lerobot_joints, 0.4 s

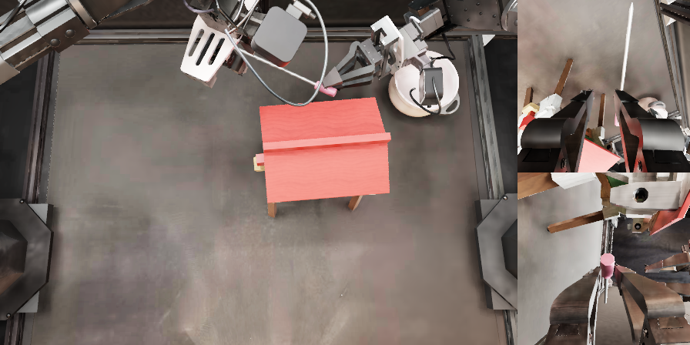R joints -63 25 17 75 80 138, 263 -110 139, -47 84 -28, -13 25 96, 12. L joints 34 24 -25 -8 77 66, 281 21 195, 0 -31 -95, 87 -47 15, 20. Camera 4 -1 705, 20 1 -98, -1 -100 -1
{"right_j1.pos": -63.5, "right_j2.pos": 24.7, "right_j3.pos": 16.9, "right_j4.pos": 75.2, "right_j5.pos": 80.3, "right_j6.pos": 138.4, "right_grip.pos": 20, "left_j1.pos": 33.6, "left_j2.pos": 24.5, "left_j3.pos": -24.9, "left_j4.pos": -7.7, "left_j5.pos": 76.8, "left_j6.pos": 65.8, "left_grip.pos": 34}

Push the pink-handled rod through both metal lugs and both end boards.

{"right_j1.pos": -72.5, "right_j2.pos": 19.4, "right_j3.pos": 21.1, "right_j4.pos": 65.4, "right_j5.pos": 84.5, "right_j6.pos": 127.5, "right_grip.pos": 0, "left_j1.pos": 34.4, "left_j2.pos": 15.9, "left_j3.pos": -14.6, "left_j4.pos": -18.5, "left_j5.pos": 71.8, "left_j6.pos": 65.8, "left_grip.pos": 36}
